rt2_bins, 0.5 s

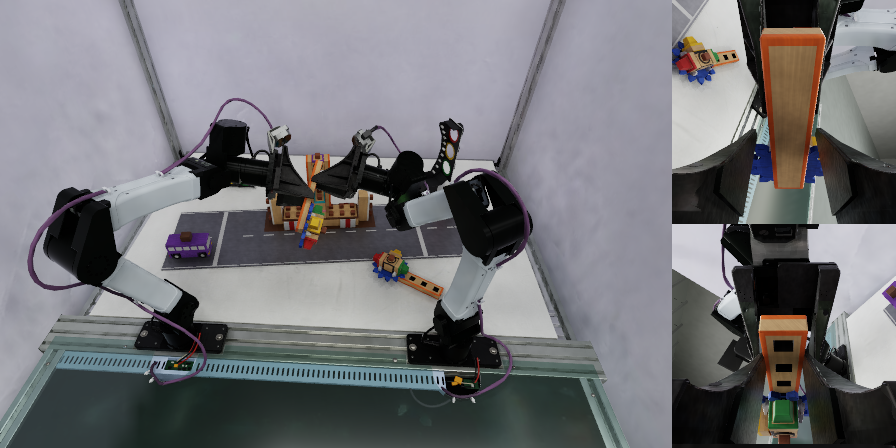R 228 3 298, 7 96 26, 51 19 -84, 31. L 194 22 278, 6 -98 -19, -51 -20 83, 53. Camera -459 -83 819, 72 5 -69, 6 -100 -1

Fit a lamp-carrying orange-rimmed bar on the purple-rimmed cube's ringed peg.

0 128 128 128 128 128 128 255 128 128 128 128 127 128 255
